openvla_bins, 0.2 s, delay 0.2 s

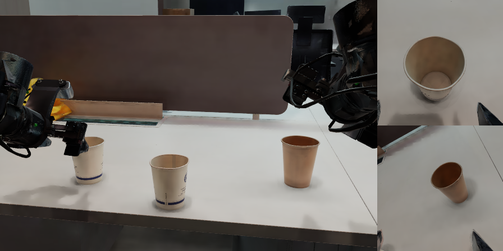R 206 -15 599, -2 19 98, 87 49 -8, 75. L -238 37 742, 28 31 91, 94 9 -33, 82. Camera 339, 0 -96 -27

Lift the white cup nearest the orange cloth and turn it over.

128 128 128 128 128 128 214 134 135 140 128 128 128 222
